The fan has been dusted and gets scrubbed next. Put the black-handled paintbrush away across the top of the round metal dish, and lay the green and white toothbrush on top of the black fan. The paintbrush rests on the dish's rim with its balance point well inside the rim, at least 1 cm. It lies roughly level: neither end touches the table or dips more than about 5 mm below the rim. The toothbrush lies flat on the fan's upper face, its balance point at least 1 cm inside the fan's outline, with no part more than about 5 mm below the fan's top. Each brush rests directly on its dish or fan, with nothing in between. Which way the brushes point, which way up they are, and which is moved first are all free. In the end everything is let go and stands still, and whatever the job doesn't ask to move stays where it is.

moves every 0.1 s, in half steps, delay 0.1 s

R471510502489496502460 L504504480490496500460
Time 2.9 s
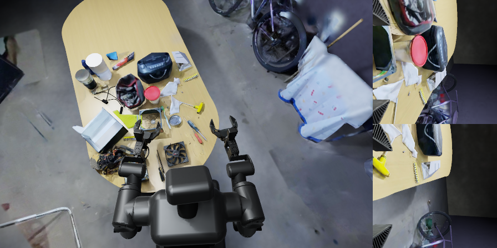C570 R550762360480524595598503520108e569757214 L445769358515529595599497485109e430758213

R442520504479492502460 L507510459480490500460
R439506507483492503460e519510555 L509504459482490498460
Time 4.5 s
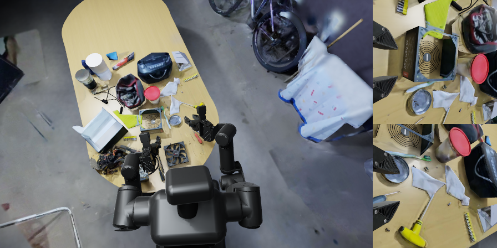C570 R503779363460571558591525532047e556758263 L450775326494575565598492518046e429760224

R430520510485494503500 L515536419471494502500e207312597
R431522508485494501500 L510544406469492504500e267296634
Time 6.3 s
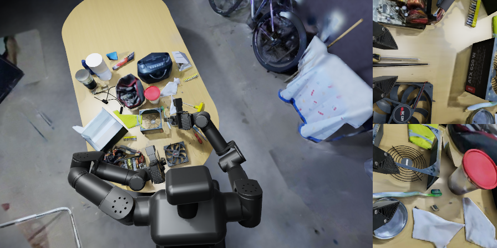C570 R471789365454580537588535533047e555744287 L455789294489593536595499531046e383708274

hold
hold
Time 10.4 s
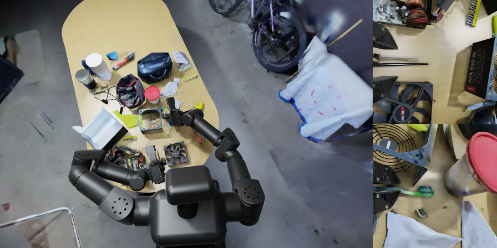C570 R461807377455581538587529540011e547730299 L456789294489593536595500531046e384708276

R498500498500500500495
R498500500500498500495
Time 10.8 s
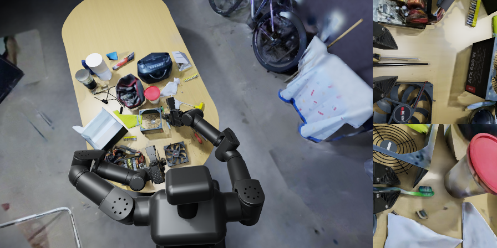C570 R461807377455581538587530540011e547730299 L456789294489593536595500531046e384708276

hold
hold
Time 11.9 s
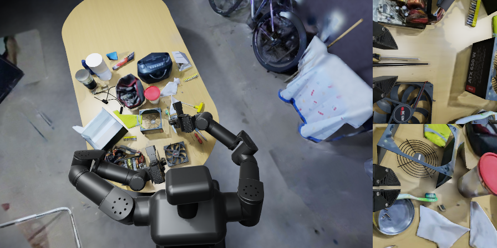C570 R474794360453581535584529546006e570735294 L456789294489593536595500531046e384708276

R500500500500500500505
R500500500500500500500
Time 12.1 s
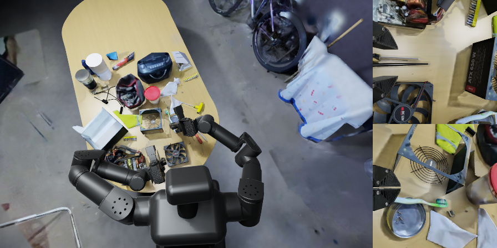C570 R475794355453582533583529548003e574736292 L456789294489593536595500531046e384708276

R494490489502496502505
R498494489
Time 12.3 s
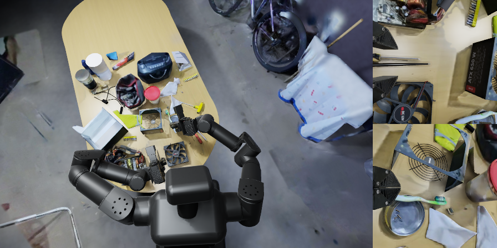C570 R475794355453582533583528549001e573736293 L456789294489593536595500531046e384708276

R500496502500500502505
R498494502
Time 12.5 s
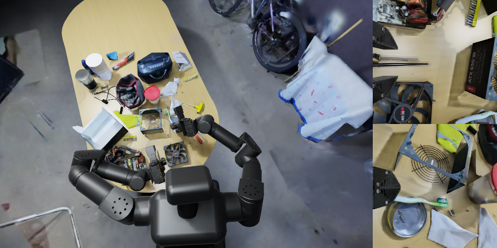C570 R475794354452582532582528549000e574736292 L456789294489593536595500531046e384708276

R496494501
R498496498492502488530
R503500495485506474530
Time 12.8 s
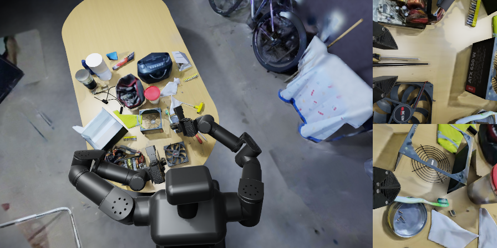C570 R476794353454583531583527548003e573736293 L456789294489593536595500531046e384708276

R497496497486504470523
R497500495484504468509
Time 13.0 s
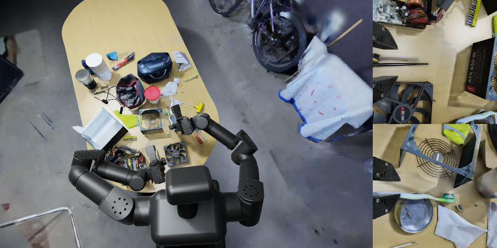C570 R476795353464589527587521545025e567734296 L456789294489593536595500531046e384708276

R499502496484504468500
R497502495484504470500
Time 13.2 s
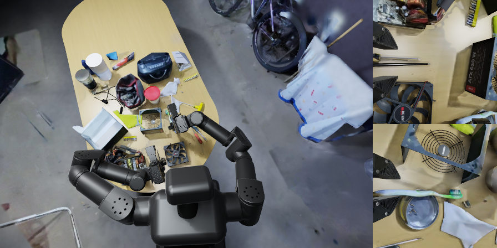C570 R477796352476595522590513542029e559730299 L456789294489593536595500531046e384708276

R498516502490502479500e447454528
R492526507496502489500e469464520
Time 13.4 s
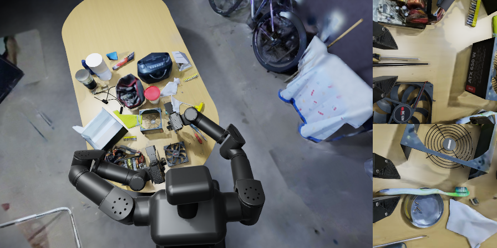C570 R477797351485598516591507541030e552727302 L456789294489593536595500531046e384708276

R504528509498502491500
R497522503497500495500
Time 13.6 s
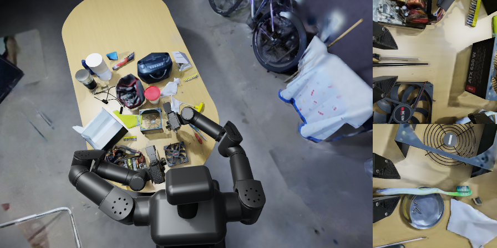C570 R477800352489598515592504540030e549723304 L456789294489593536595500531046e384708276

R497516503
R496512501499500496500
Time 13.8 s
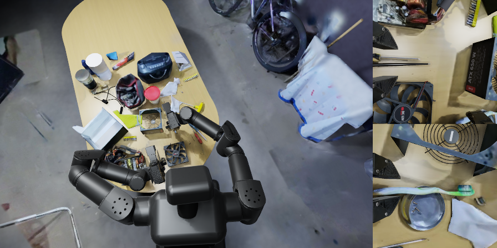C570 R477802352491599514592503540030e547723304 L456789294489593536595500531046e384708276

R496512501
R494512501
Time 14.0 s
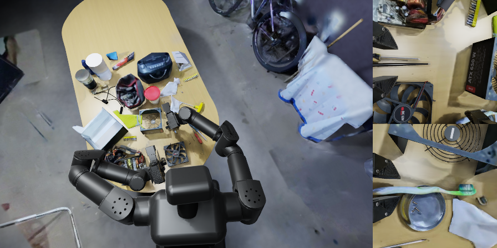C570 R477804352492599514592502539030e546722304 L456789294489593536595500531046e384708276

R499512504498500498500
R498510502e493450521
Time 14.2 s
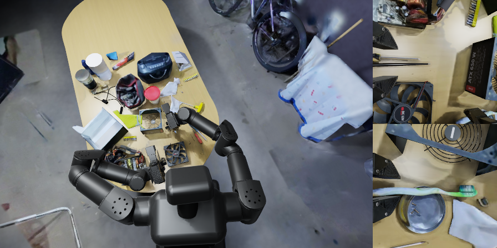C570 R476806351491599512592503539030e545720305 L456789294489593536595500531046e384708276

R511502517506498493500
R506498509503500495500
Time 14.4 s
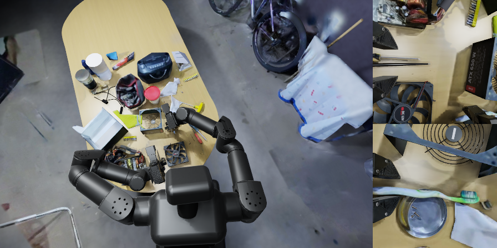C570 R476807352493599512592502539030e544716307 L456789294489593536595500531046e384708276

R498496502
R498496502
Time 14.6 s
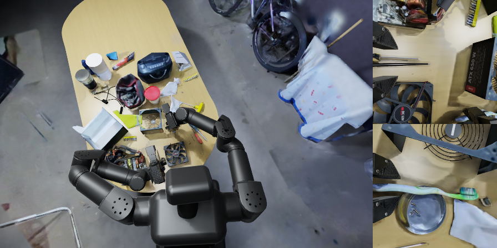C570 R477807352494599513592501539030e544714307 L456789294489593536595500531046e384708276

R496498501
R496498501e498508498
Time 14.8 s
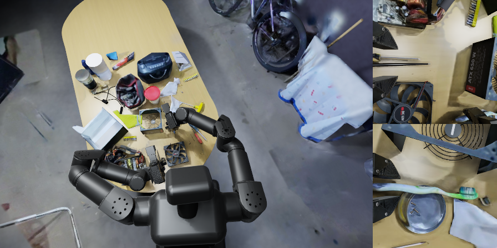C570 R477806352494599513592500539030e544714307 L456789294489593536595500531046e384708276

Re499510496
Re499510496
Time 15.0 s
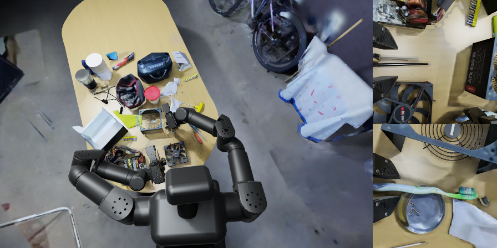C570 R477806353494599513592500539030e544714307 L456789294489593536595500531046e384708276

Re501510496
Re501510496
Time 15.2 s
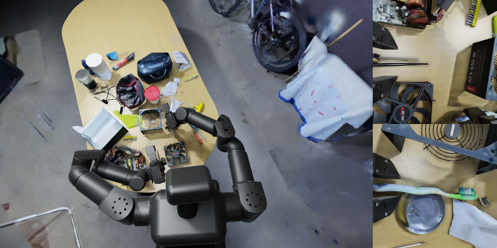C570 R477806352494599513592500539030e544714307 L456789294489593536595500531046e384708276

R497502497500504500495
R493502492500508500495
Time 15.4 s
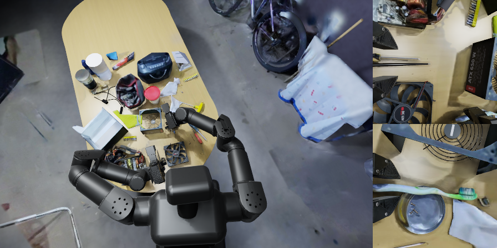C570 R476806353494599514592500538030e544714307 L456789294489593536595500531046e384708276

R495504493500506500490
R499504496500502500490
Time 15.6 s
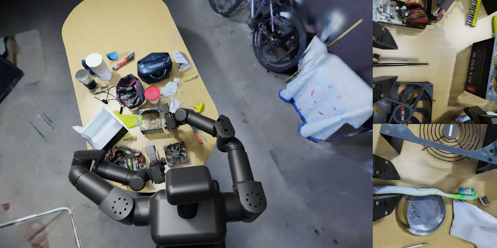C570 R475806352494599514593500536026e544714307 L456789294489593536595500531046e384708276

R502502500500500500490
R502500500500500500490
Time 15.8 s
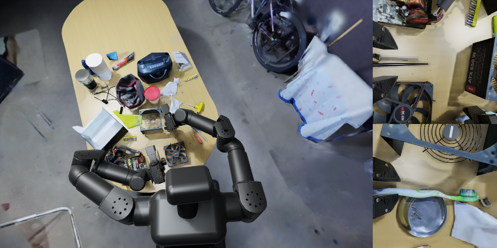C570 R475806351494599514593501536019e544715307 L456789294489593536595500531046e384708276

R504500501500500500492
R504500501500500500493
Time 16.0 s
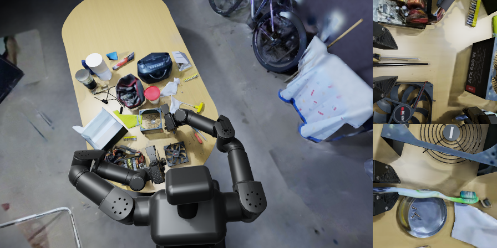C570 R475806351494599514593501536014e544715307 L456789294489593536595500531046e384708276

R504502501500500500494
R502502500500500500495
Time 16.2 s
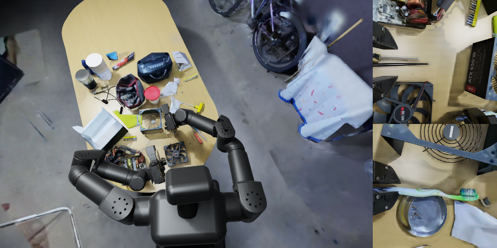C570 R475806351494599514593501536013e545715307 L456789294489593536595500531046e384708276

R502500500498500500495
R500500500498500500505
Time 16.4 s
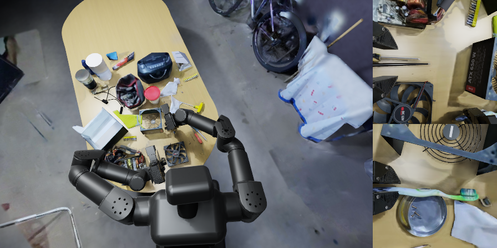C570 R475806352494599514593501536013e545715307 L456789294489593536595500531046e384708276

hold
hold
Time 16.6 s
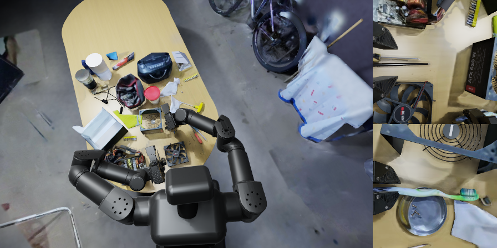C570 R476806352494599513593501536013e544714307 L456789294489593536595500531046e384708276

hold
R500484498500500500490
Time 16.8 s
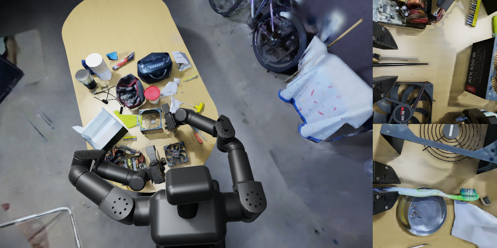C570 R476806352494599513593501536013e545714307 L456789294489593536595500531046e384708276

R501468496
R507450487502498500490
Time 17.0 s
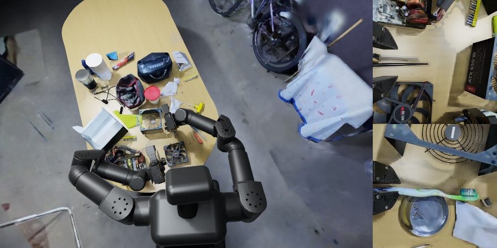C570 R475805351494599513593501536013e546714307 L456789294489593536595500531046e384708276

R513440476
R521458458500492502490
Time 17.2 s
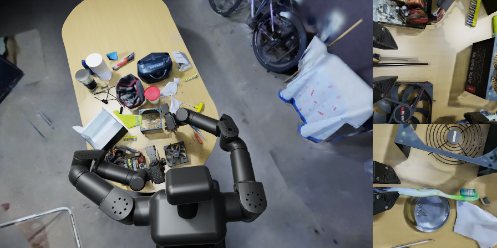C570 R477800348495599513593500537013e549713308 L456789294489593536595500531046e384708276

R528478447500488502490
R534488438500490500490
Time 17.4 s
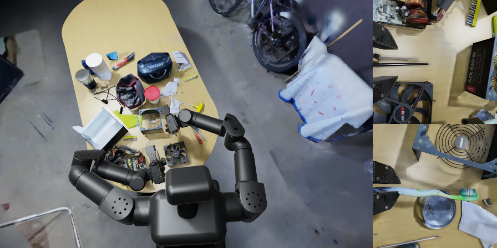C570 R479796344494599513592500540013e556714308 L456789294489593536595500531046e384708276

R521494459500494500490
R519496459500492502490
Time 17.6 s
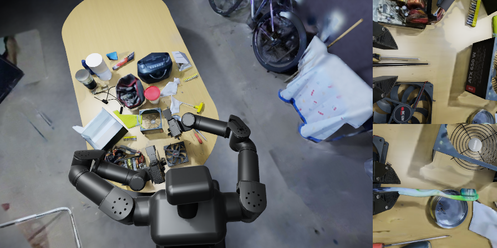C570 R482795338493599513590500543013e561715308 L456789294489593536595500531046e384708276

R528492447500490500490
R534494438500488500490e550490496
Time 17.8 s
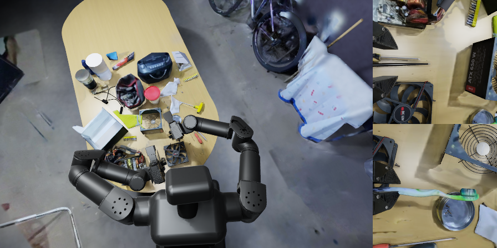C570 R484794333493599513589501546013e565715307 L456789294489593536595500531046e384708276

R521496459500492500490e532482503
R521496459500484498490
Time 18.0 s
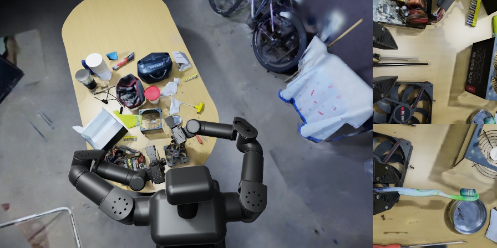C570 R486794327492599512587501549013e570715307 L456789294489593536595500531046e384708276

R520496445500474500490
R516500452500478500490
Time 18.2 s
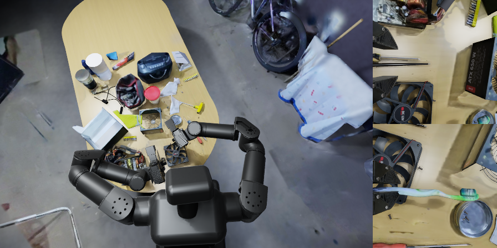C570 R488794322491599512583501556013e572714307 L456789294489593536595500531046e384708276

R513502458500476500490
R510502451500468500490e511482504
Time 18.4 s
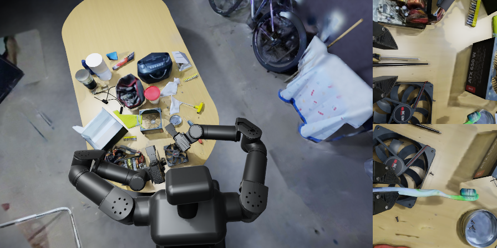C570 R489794317490599511578501563013e574713306 L456789294489593536595500531046e384708276

R509500469500480500490e505480505
R509500477502482498490
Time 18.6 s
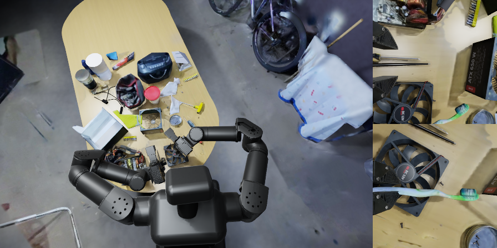C570 R490794312489599509571502570013e575712307 L456789294489593536595500531046e384708276

R510502471502478500490
R507502467500478500490
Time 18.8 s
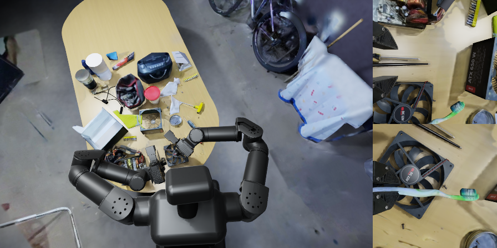C570 R491794309488599509566501575013e575711307 L456789294489593536595500531046e384708276

R505500485500488500490
R503498486500490500490
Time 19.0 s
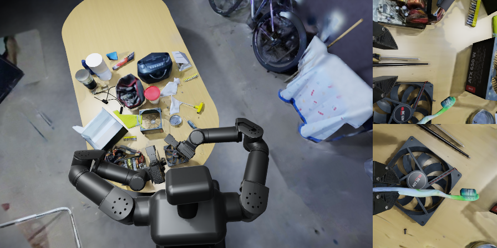C570 R491795306488599508561501579013e575711307 L456789294489593536595500531046e384708276

R503498484502488500490
R505500485500488500490
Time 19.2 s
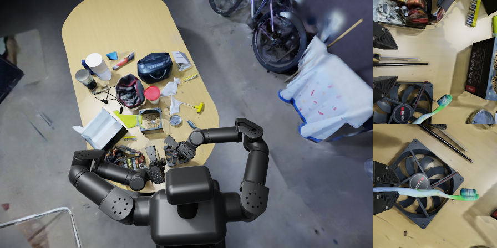C570 R491794304487599508558501582013e575711307 L456789294489593536595500531046e384708276

R505500487500490500490
R504500491502492498490
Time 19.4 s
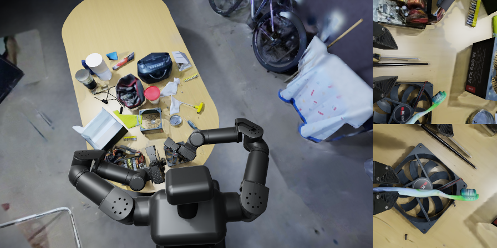C570 R492795303487599507554502584013e575711307 L456789294489593536595500531046e384708276

R504500489500492500490
R502500488500490500490
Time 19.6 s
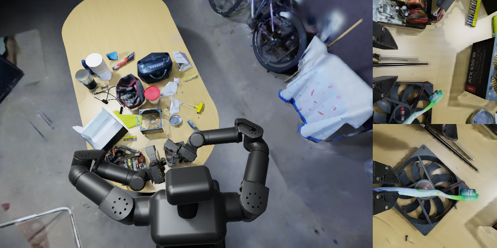C570 R492795301487599506552501586013e575711307 L456789294489593536595500531046e384708276

R501500494500494500490
hold
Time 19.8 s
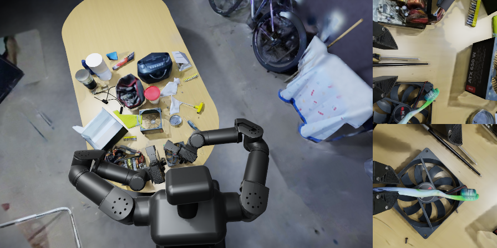C570 R492795300487599506549501587013e575711307 L456789294489593536595500531046e384708276

hold
hold
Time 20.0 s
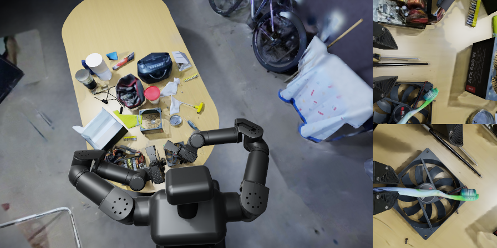C570 R492795300487599506549502587013e575711307 L456789294489593536595500531046e384708276

hold
R502512502502498500490
R503524503
R506526499498498500490
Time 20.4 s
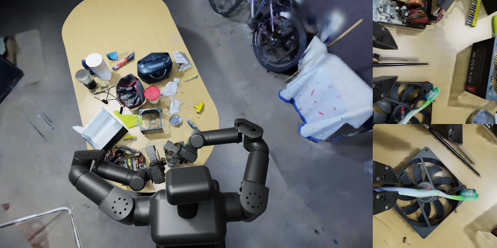C570 R492796301486599507548501588013e575712307 L456789294489593536595500531046e384708276

R506516501
R504512501
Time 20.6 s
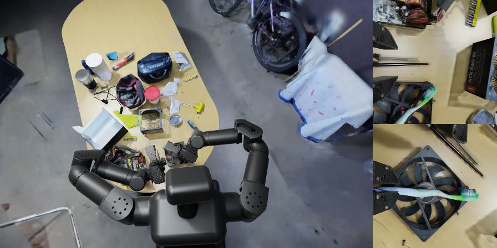C570 R493798300486599506547501588013e576713306 L456789294489593536595500531046e384708276

R502516500
R502518498
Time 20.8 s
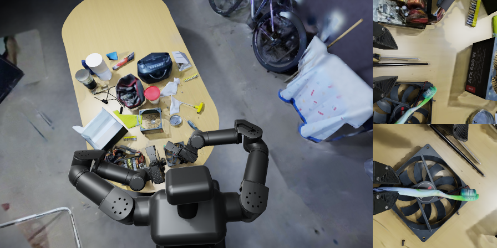C570 R493799301486599506547501588013e576713306 L456789294489593536595500531046e384708276

R502516498500498498490
R502516498
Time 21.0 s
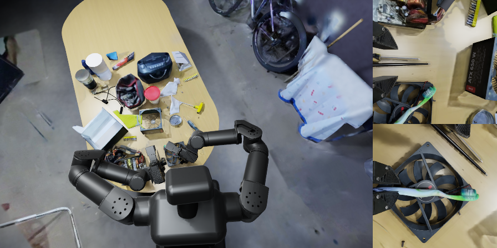C570 R493801301486599506547501588013e575714306 L456789294489593536595500531046e384708276

R500514498
R500508498
